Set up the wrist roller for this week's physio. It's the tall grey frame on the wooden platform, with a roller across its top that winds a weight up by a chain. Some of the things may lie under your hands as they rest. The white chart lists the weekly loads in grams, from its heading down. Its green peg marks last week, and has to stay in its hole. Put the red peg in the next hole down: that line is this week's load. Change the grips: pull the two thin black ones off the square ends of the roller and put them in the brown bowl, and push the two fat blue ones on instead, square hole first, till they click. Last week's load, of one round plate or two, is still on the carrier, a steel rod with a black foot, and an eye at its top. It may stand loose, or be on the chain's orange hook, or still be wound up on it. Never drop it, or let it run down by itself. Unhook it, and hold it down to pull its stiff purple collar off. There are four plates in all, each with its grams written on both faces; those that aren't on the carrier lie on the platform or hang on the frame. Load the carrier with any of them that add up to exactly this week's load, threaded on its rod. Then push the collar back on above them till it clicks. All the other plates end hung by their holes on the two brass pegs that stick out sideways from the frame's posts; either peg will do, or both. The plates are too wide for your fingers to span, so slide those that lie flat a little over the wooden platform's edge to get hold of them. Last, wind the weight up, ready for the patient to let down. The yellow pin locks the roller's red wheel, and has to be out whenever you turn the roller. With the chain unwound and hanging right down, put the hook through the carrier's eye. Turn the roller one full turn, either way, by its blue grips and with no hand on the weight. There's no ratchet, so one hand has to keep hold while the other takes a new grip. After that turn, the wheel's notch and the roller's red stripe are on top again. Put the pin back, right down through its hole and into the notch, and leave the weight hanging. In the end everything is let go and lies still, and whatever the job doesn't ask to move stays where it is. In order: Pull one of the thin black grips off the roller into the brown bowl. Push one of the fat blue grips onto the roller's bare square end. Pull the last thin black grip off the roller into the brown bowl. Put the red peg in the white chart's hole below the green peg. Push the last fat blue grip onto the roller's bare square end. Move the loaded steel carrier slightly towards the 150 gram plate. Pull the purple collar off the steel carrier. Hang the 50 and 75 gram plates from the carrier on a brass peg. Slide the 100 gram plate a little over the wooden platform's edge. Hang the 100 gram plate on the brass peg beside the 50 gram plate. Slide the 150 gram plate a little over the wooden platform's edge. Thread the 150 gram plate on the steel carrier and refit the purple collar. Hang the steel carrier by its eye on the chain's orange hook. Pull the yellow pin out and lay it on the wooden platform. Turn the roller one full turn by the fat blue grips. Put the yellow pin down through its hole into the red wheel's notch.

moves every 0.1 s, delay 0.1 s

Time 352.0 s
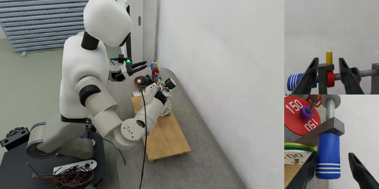C541 R523636413529548583574434512045e485620342 L506626454590457497498504400028e428648473

R490483464500500501500e479482472
R490487472e483483478
R494496488e492492491
R498501497
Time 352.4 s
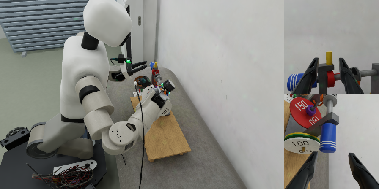C541 R520631404529547583574434512045e481617336 L506626454590457497498504400028e428648473

R499502499
R499502499
R499502499
R499502500
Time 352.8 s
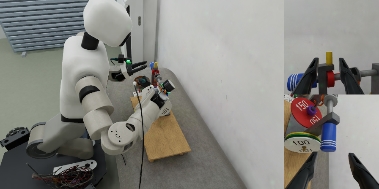C541 R520631404529548583574434512045e480616336 L506626454590457497498504400028e428648473

R499502500
hold
hold
hold
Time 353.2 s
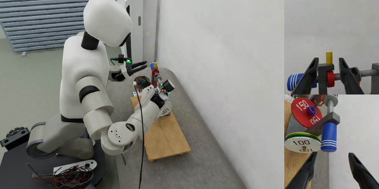C541 R520631404528548583574434512045e480616336 L506626454590457497498504400028e428648473

hold
hold
hold
hold
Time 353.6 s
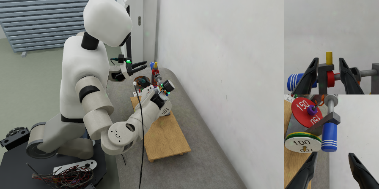C541 R520631404528548583574434513045e480616336 L506626454590457497498504400028e428648473

done
